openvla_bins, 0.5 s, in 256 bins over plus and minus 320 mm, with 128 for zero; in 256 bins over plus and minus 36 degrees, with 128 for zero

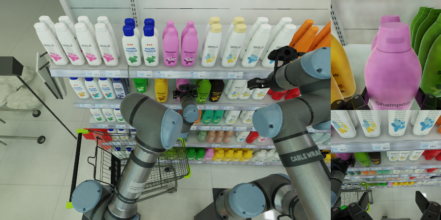R 381 -88 751, 3 7 100, 100 4 -4, 88. L 111 -130 1175, -4 -50 87, 100 -5 2, 78. Camera 1001, -1 -55 -83

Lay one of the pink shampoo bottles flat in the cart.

128 128 128 128 128 128 255 129 140 112 128 128 128 111
